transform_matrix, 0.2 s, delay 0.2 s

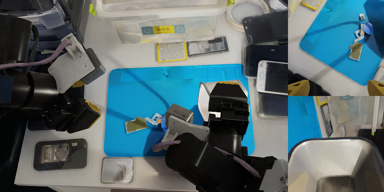R 271 -46 84, 94 -3 -33, 33 -9 94, 63. L 262 195 127, 29 -48 -83, -84 -54 1, 63. Camera -1 -2 702, 41 15 -90, 6 -99 -13
right matrix: 0.062 0.330 0.942 0.271 0.995 -0.092 -0.033 -0.046 0.075 0.939 -0.334 0.084; gripper: 0.063
left matrix: 0.451 -0.844 0.290 0.262 -0.697 -0.536 -0.477 0.195 0.558 0.013 -0.830 0.127; gripper: 0.063

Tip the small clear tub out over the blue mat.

right matrix: 0.140 0.326 0.935 0.257 0.877 -0.480 0.036 -0.054 0.460 0.815 -0.353 0.082; gripper: 0.059
left matrix: 0.475 -0.833 0.283 0.265 -0.704 -0.553 -0.445 0.182 0.528 0.012 -0.849 0.125; gripper: 0.058
